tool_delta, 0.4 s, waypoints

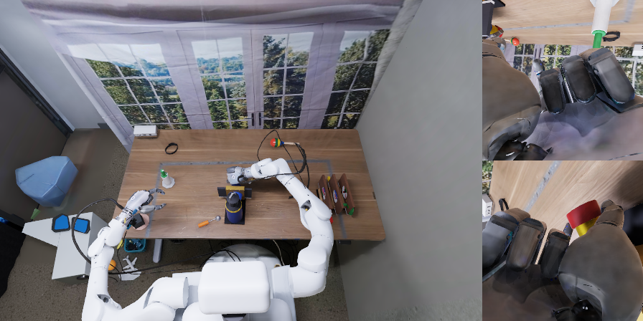R -52 1341 718, 4 83 56, 100 -1 -6, 53, tips -51 -137 228, -47 -201 228, -17 -149 123, 4 -150 118, 19 -160 112. L -406 1228 544, 63 73 27, -21 -18 96, 44, tips -73 133 225, -72 187 225, -35 144 125, -13 145 122, 3 153 113. Camera 1442, -2 85 53, 100 2 0

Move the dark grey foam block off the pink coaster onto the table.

R521541439506491525503t500500500l500500500 L613484475502533481535t494487500i493516500m500500500
